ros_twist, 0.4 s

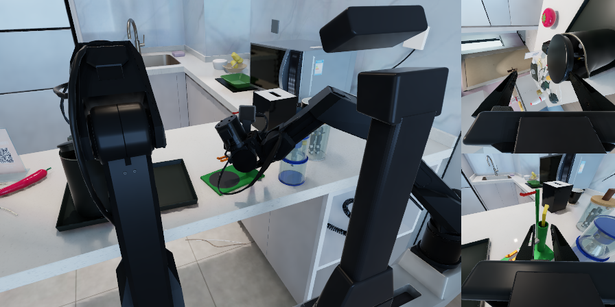R 419 -18 160, 88 -46 -10, -47 -89 0, 28. L 429 388 266, 79 34 -51, -46 -20 -86, 101. Camera -278 333 533, 80 -34 -49, -39 -92 0

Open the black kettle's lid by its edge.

right_twist: {linear: {x: 0.000, y: 0.000, z: 0.000}, angular: {x: 0.00, y: 0.00, z: 0.00}}
right_gripper: {position: 0.028}
left_twist: {linear: {x: 0.098, y: 0.045, z: 0.149}, angular: {x: 0.09, y: -0.17, z: 0.00}}
left_gripper: {position: 0.101}
